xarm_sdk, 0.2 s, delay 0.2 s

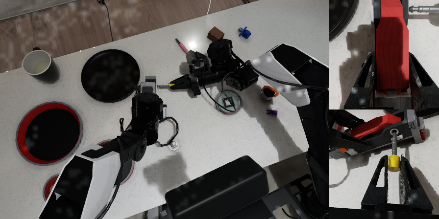R 459 -104 38, 25 92 -31, 84 -36 -40, 14. L 440 -11 25, 65 -28 -70, -40 -92 0, 34. Camera 186 51 718, 29 -13 -95, -41 -91 0
right.set_servo_cartesian([459.0, -104.4, 37.7, -127.2, -59.6, 18.2])
right.set_gripper_position(116)
left.set_servo_cartesian([439.7, -11.1, 25.4, -179.6, -45.5, -23.8])
left.set_gripper_position(284)

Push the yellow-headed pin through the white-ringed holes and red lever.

right.set_servo_cartesian([461.5, -98.8, 38.4, -127.4, -59.9, 18.3])
right.set_gripper_position(0)
left.set_servo_cartesian([438.6, -10.0, 23.4, -179.3, -45.1, -24.0])
left.set_gripper_position(0)
